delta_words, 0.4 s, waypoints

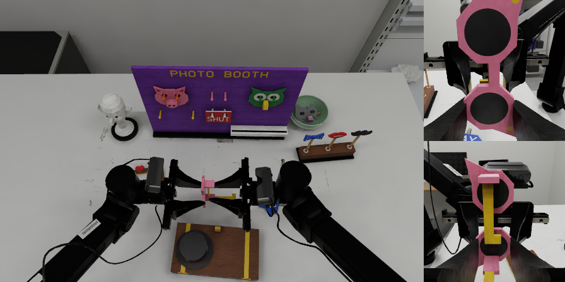R -6 656 233, -100 1 3, 3 0 100, 29. L -32 667 233, 100 0 -5, -5 0 -100, 38. Camera 908, -1 87 49, 100 1 0

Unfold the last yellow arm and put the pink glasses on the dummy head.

R left 2 up 2 away 2 tipleft 1 close 9 L right 0 close 38
